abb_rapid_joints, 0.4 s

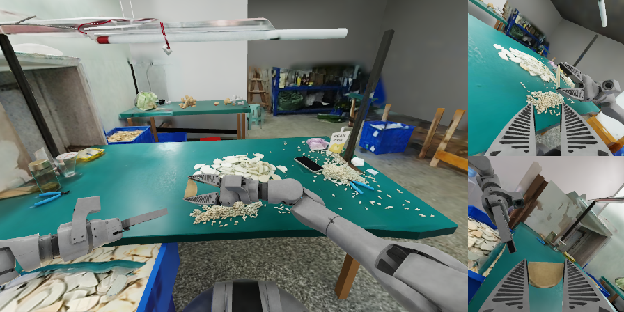R joints -53 -20 -40 -70 4 30 44, 304 184 141, 19 98 -7, 78 -11 61, 68. L joints 111 43 -31 -107 -64 45 -46, 227 272 101, 65 -72 -23, -48 -63 60, 51. Base. Camera -241 22 521, 90 1 -43, 0 -100 -3
T_ROB_R: MoveAbsJ [-53.3,-19.6,-39.7,-70.4,4.1,30.4,44.0], vmax, fine, tool0;
T_ROB_R: g_MoveTo 68.4;
T_ROB_L: MoveAbsJ [111.2,42.6,-30.9,-106.8,-63.8,44.7,-45.9], vmax, fine, tool0;
T_ROB_L: g_MoveTo 50.6;
Set_base [0.0,0.0,0.0];

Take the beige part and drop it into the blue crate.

T_ROB_R: MoveAbsJ [-53.3,-19.6,-40.0,-70.4,4.1,30.6,44.0], vmax, fine, tool0;
T_ROB_R: g_MoveTo 64.7;
T_ROB_L: MoveAbsJ [96.7,46.0,-19.1,-95.9,-64.4,44.1,-52.7], vmax, fine, tool0;
T_ROB_L: g_MoveTo 50.2;
